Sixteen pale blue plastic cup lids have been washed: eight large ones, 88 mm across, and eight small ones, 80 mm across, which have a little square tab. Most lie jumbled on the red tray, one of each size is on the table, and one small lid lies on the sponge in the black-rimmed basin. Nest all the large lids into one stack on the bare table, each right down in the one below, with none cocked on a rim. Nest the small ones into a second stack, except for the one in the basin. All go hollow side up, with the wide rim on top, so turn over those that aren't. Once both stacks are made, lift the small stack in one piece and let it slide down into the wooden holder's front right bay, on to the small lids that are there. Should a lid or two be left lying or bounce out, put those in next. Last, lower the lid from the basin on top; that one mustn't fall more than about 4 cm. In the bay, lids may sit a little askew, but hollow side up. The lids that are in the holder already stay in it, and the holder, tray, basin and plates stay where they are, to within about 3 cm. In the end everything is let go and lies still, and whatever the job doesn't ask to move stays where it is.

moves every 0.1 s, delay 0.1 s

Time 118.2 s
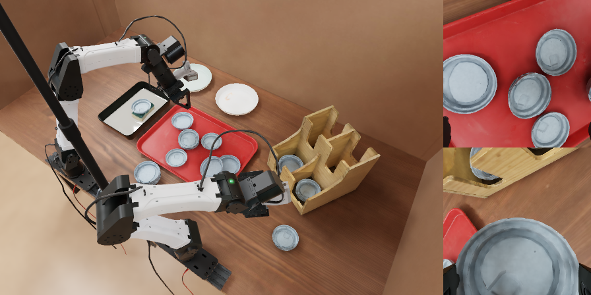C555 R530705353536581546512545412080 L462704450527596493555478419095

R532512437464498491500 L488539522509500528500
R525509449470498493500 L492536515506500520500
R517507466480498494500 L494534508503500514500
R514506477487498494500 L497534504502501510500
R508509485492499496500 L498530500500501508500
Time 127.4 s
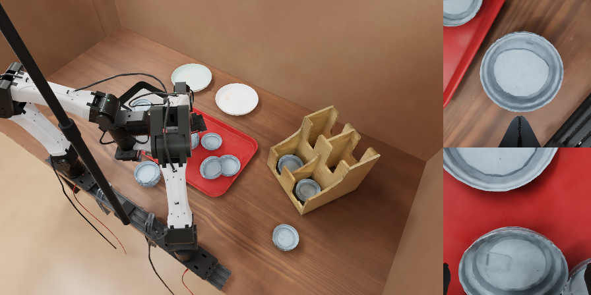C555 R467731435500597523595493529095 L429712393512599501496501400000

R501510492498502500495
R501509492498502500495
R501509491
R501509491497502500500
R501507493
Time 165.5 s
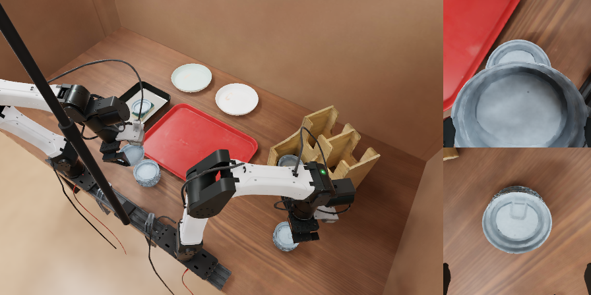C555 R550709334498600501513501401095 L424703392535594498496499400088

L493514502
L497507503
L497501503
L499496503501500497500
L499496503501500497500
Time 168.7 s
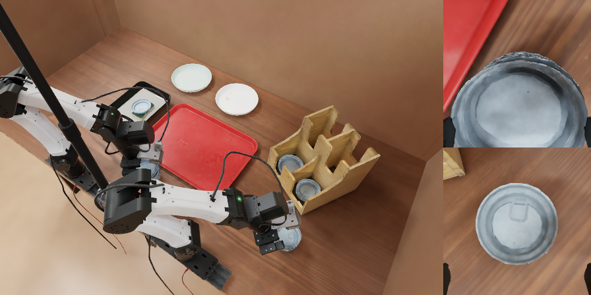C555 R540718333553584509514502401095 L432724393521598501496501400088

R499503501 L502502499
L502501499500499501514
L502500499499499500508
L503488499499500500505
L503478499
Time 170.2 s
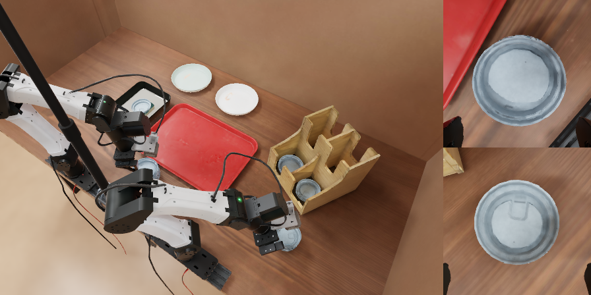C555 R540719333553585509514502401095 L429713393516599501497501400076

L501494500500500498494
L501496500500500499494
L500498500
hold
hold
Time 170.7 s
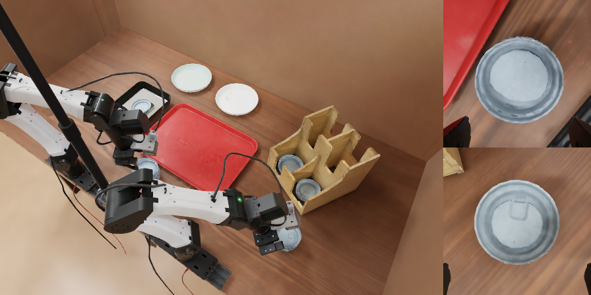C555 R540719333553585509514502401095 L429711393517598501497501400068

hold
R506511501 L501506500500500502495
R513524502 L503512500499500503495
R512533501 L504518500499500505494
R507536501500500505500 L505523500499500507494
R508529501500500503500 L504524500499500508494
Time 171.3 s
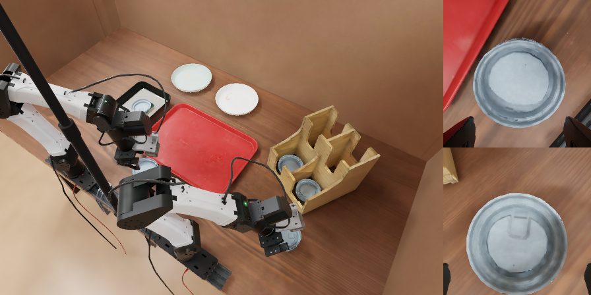C555 R545727334555583510514502401095 L430714393514599501497501400058

R509526501 L504524500499500507494
R508524500500501503500 L505523500499499506494
R507523500500500503500 L504523500499499507494
R505518500500500503500 L502523501499499507494
R503514500500500503500 L502522501499499506494
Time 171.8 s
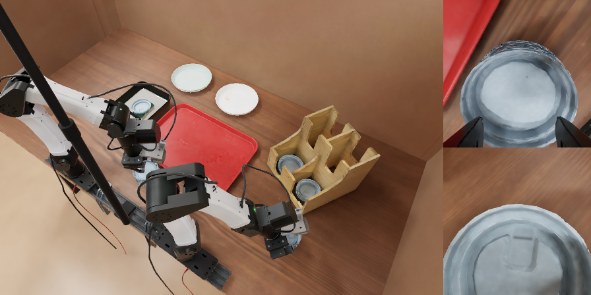C555 R550735335554583510515502401095 L431722393505600501497501400047

R502508500 L502521500499499506494
R502504499 L501522500499500506495
R502502499500501501495 L501522500499499506500
R502502499500501501495 L501521501499499506500
R502502499500501501495 L503516500499499503500
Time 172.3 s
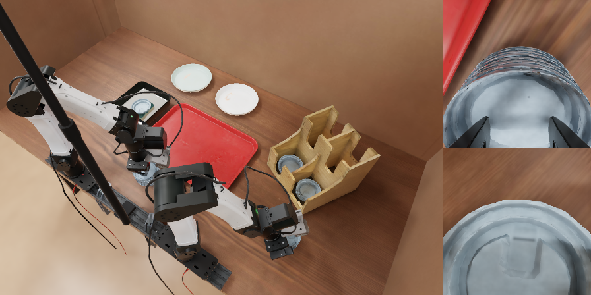C555 R549737335553584510515503401091 L432728393499600501497501400041

R503502499 L505511500499500500500
R503501500500501500494 L502511499498500501500
R504499500500501499494 L498511497497499503500
R505497500500500499494 L494510497497499505500
R504498500500500499494 L491510498497499506500
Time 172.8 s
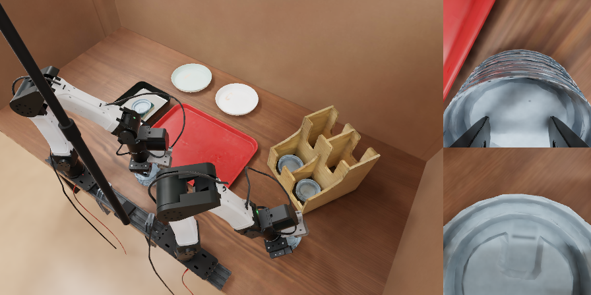C555 R549738335552585510514503401082 L433729393500600501497501400041

R504498500500500499494 L490510500498499506500
R502499500500500499495 L490510501499500506500
R509483501500500496495 L492510502501500505500
R516469502500500493507 L494510504502500505500
R511456511500497494500 L496510504501499503500
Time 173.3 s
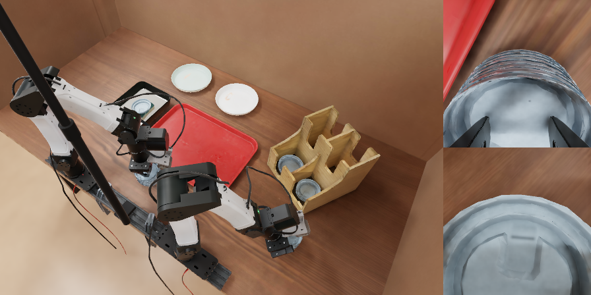C555 R551736335553584510514503401081 L433729393500600501497501400041

R503449520500493496500 L499510504
R494447536500487498500 L496510502500499503500
R490447549500483498500 L494510500499500504500
R488450551501482497500 L494504500499500502500
R487454547501483497500 L494497500499499500500
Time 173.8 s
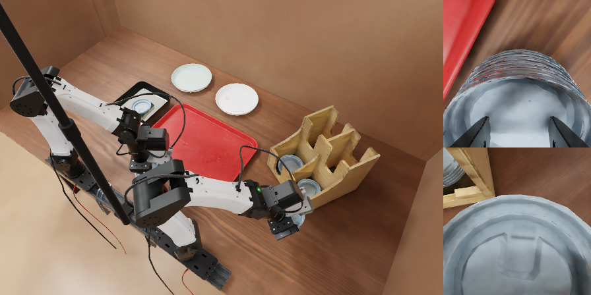C555 R549717348549585518530503405081 L433729393500600501497501400041

R489464536501487498500 L494491500499499498500
R491471528500489498500 L496486501499499496500
R494482516500494498500 L496480501
R496489509500496498500 L495478500
R496492505 L497473500499500496500
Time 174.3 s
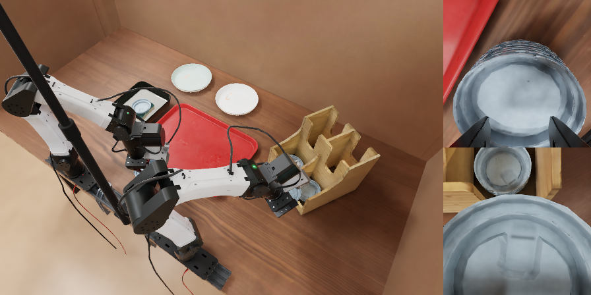C555 R546708357547585524541503409081 L432723393503600501497501400041

R496493505 L498469500498500492500
R497492505 L494472501498500488500
R497492505 L492477501498500486500
R498493503 L490490501499500492500
R499496502 L489504500
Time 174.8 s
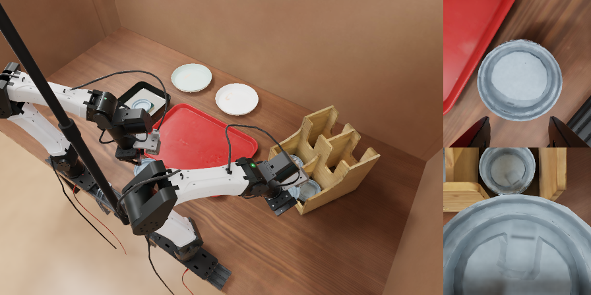C555 R546707358547584525543503410081 L431708393521598501497501400041

L491512500499500504500
L492513500499500504500
L493512500499500504500
L493512500499500504500
L496509500
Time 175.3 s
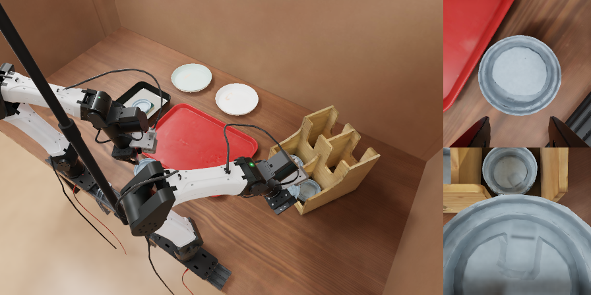C555 R546706358548584525543503410081 L429709393519598501497501400041

L498506499
L500504499
L500503500
hold
hold
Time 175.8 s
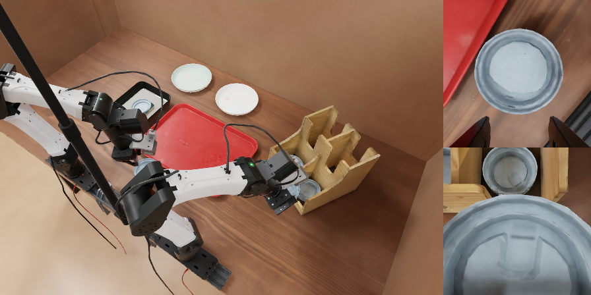C555 R546706358548584525543503410081 L428711393518598500498500400041

hold
hold
R510500506 L490499507500493501540
R520499511500501500500 L479498515499486502540
R531501517 L460496527498472502534
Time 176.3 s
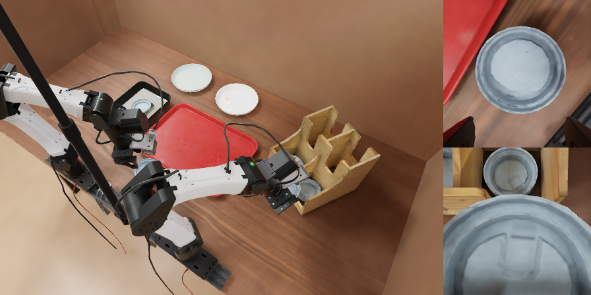C555 R548705360548584526544503410081 L426712395516599500502500400080

R535505519 L448492535498462502516
R537506519 L441491540498455502507
R536505519500503501500 L440492542498452502500
R536505518500504501500 L438494543499451502500
R536506518500503501500 L437494543500452502500
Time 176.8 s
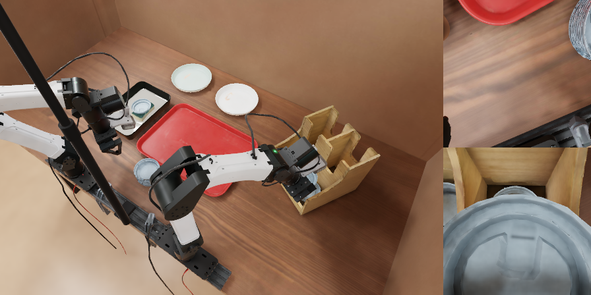C555 R563704369548584526544502410081 L401709413509599505561498420095

R532508516500503501500 L436495542501454502500
R528511514499503501500 L436495541501457503500
R519515509499503501500 L435495539502459503500
R512519504499503502500 L436493540503461503500
R506521500500503502500 L439490542504463502500
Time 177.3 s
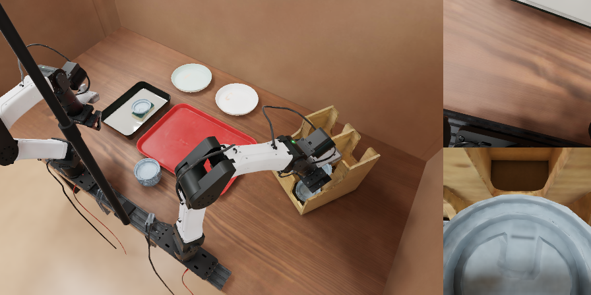C555 R572706375548584525544502410081 L373709430502600508599500484095

R505521499500503501500 L442487545506464502500
R502523498500503502500 L453488536506471502500
R498530496498503504500 L464488528506477502500
R495534494498502505500 L479489518505486502500
R494535494497502506500 L489489511504492502500
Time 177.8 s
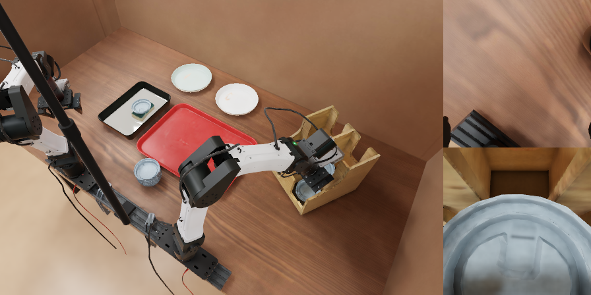C555 R575708376551582527544502410081 L356709443498599510597500523095

R494530494498502505500 L494490507503496502500
R495526494498502505500 L495490507503497502500
R494523494498502505500 L495490507503497502500
R495523494498502505500 L496490507503497502500
R495523494498502505500 L497492505502498502500
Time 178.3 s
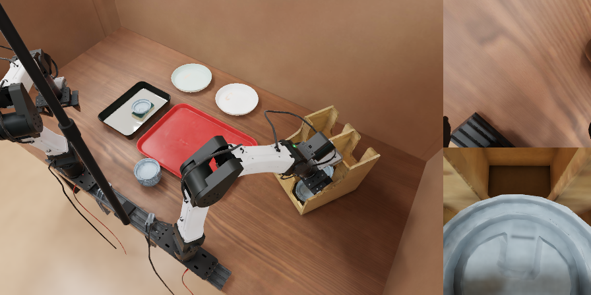C555 R575709376551582527544502410081 L355707444497599512597500525095

R495523494498502505500 L498496502
R495519495498502504514 L499498500
R498511496499502502507
R500505496
R500506497
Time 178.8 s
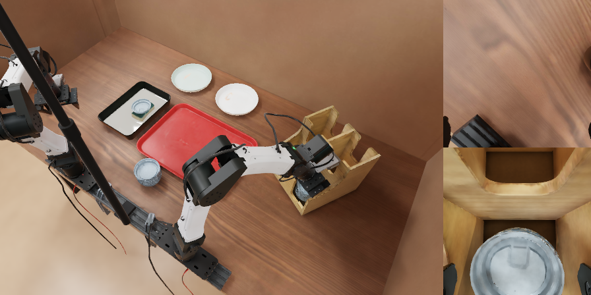C555 R574714376549584525543502410086 L354706445496599513596501527095

R500506497
R500506497
R503495498501502499500
R506485500502502497500
R503479499502502498500
R500472497502502498500
R495461496501501498500
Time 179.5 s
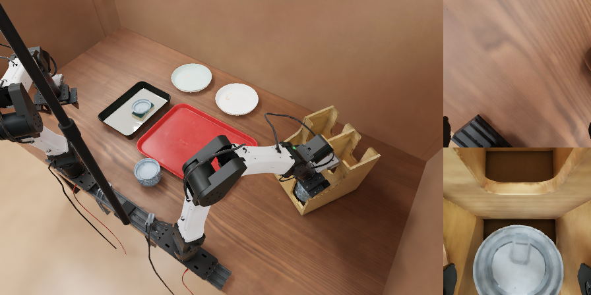C555 R573714375547585524543502410087 L354706445495599513596501527095

R492449496501500497500
R477447510498490494495
R460453523494480492495
R440468537489469493494
R428483540484463494494
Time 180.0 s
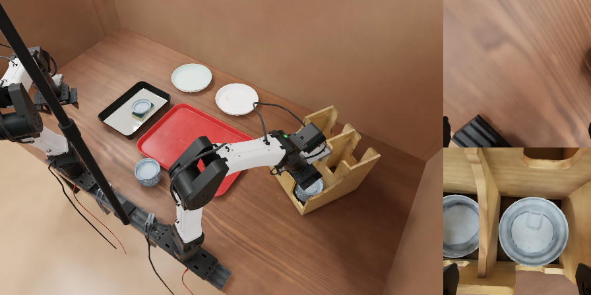C555 R559703380542587525556496417081 L354706445495599513596501527095

R424494537482460495494
R425496536483459494494
R427494536485459493494
R427493537486458492494
R428493536487458492494
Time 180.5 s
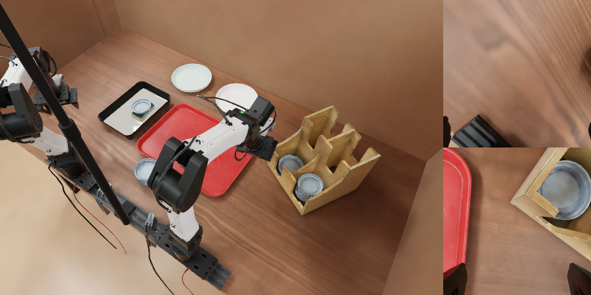C555 R525704398530592525591480464069 L354706445495599513596501527095

R429493537489458493494
R430492540491458493494
R431492544492458493494
R430494545493457493494
R429494545493457493494
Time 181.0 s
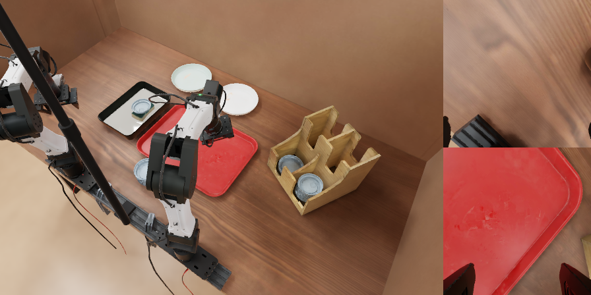C555 R496705412521594525595474517059 L354706445495599513596501527095

R428494545495456493494
R427494545496456494494
R427495544497455494494
R425495544497455494494
R423496544498454495494
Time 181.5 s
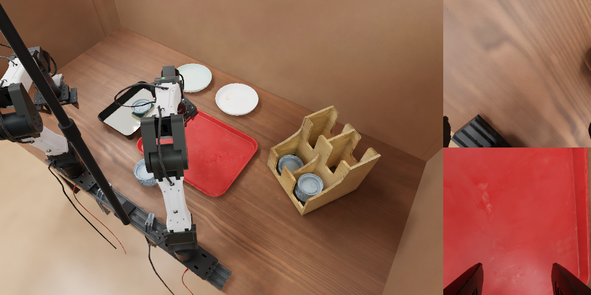C555 R463707432513595527563471572047 L354706445495599513596501527095

R422497544499453495494
R423497542500453496494
R424497540500454496494
R435498533501460497494
R446501528502466498494
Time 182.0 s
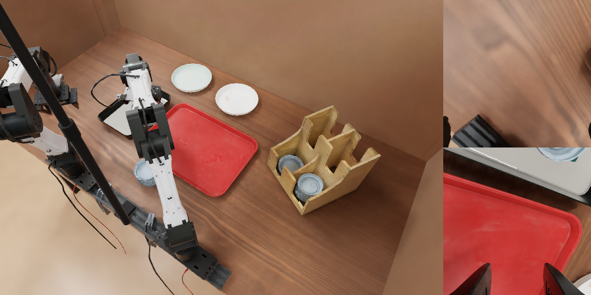C555 R432708450504596529513470595035 L354706445495599513596501527095

R464504518502477499494
R477505513502484500494
R486508507500490501494
R488509506500493501500
R490506502500495502500
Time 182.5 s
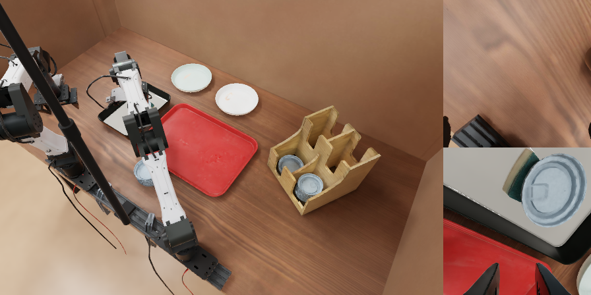C555 R425713456501595531495470595025 L354706445495599513596501527095

R491501501500496502500
R491498499500496502500
R492498498500496502500
R492498498500496502500
R492498498499497502500
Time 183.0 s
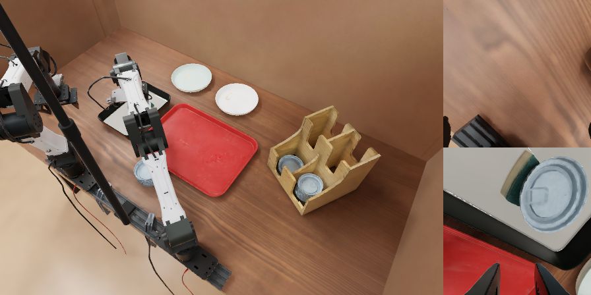C555 R424714457501595531494469595025 L354706445495599513596501527095

R493498497499497502500
R495497499
R497498500
R499498501
R500498501
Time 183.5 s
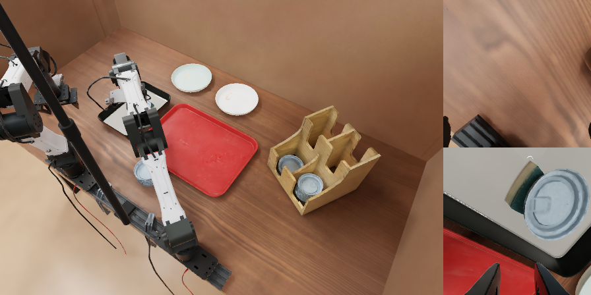C555 R422714456498595530492470595025 L354706445495599513596501527095

R500498502
R500498501
R500498501
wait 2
R491510505506500497500
R481520510512499495500
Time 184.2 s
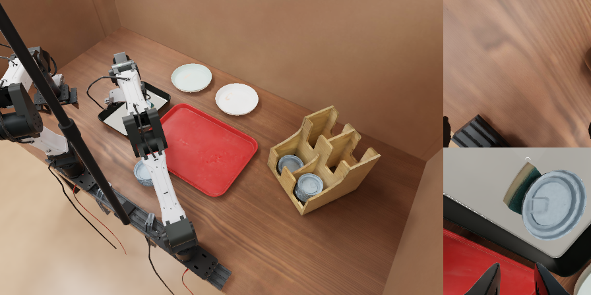C555 R421714459496594534492466594025 L354706445495599513596501527095

R484530506508499494500
R493523503503501495500
R502513509503502497500
R508519512502503497500
R508521511501503497500
